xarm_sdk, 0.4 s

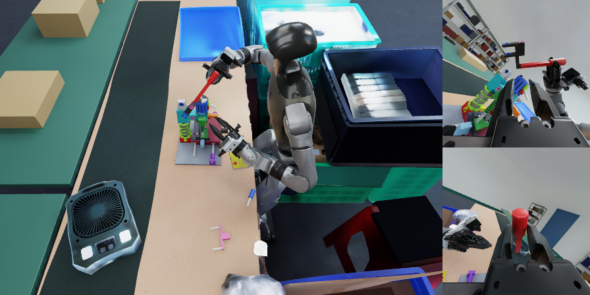R 254 -28 325, 33 91 23, 77 -40 49, 20. L 250 57 216, 71 -55 44, -66 -32 68, 24. Camera 260 737 948, -3 -61 -79, -100 5 0
right.set_servo_cartesian([254.4, -27.7, 325.1, 64.6, -57.3, -178.2])
right.set_gripper_position(202)
left.set_servo_cartesian([249.5, 56.8, 216.4, 57.0, -36.1, 73.3])
left.set_gripper_position(248)

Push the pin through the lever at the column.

right.set_gripper_position(0)
left.set_servo_cartesian([234.9, 73.3, 208.7, 58.4, -42.8, 68.9])
